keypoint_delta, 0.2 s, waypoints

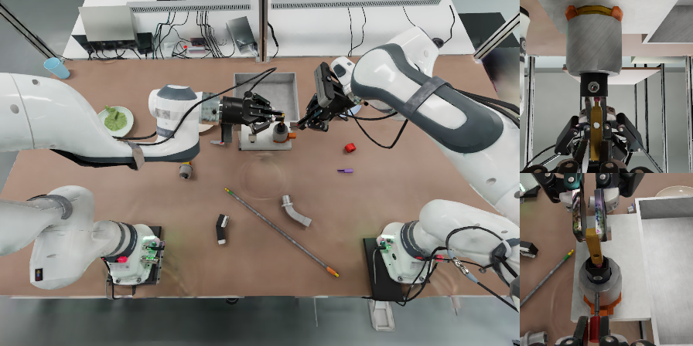R 133 601 392, -58 82 -4, -2 3 100, 11. L 53 555 394, 98 21 2, -2 0 100, 9. Camera 937, -1 94 35, 100 1 0

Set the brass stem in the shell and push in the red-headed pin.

R500500500500500510500500489 L499501499500500491499500509
